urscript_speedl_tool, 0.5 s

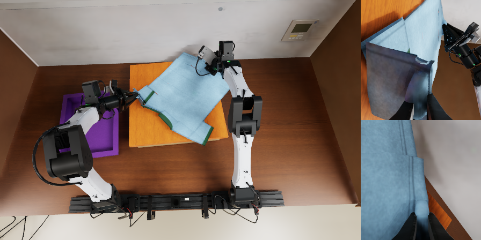R 131 795 692, -33 65 68, 59 -42 69, 11. L -209 754 468, 80 34 50, 28 -94 20, 12. Camera 918, -1 91 42, 100 1 0

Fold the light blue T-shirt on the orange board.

speedl(in_tool([-0.001, -0.002, 0.001, 0.00, 0.00, 0.00]), a=5) # right
rq_move(255) # right
speedl(in_tool([0.000, 0.003, -0.003, -0.01, 0.00, 0.01]), a=5) # left
rq_move(255) # left
